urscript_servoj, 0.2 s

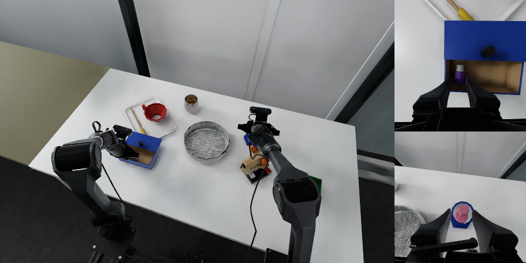R joints 27 123 -93 -37 25 49, 538 -97 120, 72 4 -70, 8 -100 3, 44. L joints 29 95 -38 -13 23 38, 267 418 39, 26 8 -96, 4 -100 -7, 33. Camera -109 -50 928, 55 19 -82, 33 -95 -1
servoj([0.4684, 2.1524, -1.6163, -0.6442, 0.4299, 0.8465]) # right
rq_move(142) # right
servoj([0.5020, 1.6539, -0.6632, -0.2273, 0.4020, 0.6596]) # left
rq_move(171) # left

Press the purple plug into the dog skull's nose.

servoj([0.4535, 2.1856, -1.6452, -0.6266, 0.4149, 0.8332]) # right
servoj([0.4889, 1.6876, -0.6586, -0.2470, 0.3620, 0.6805]) # left
rq_move(168) # left
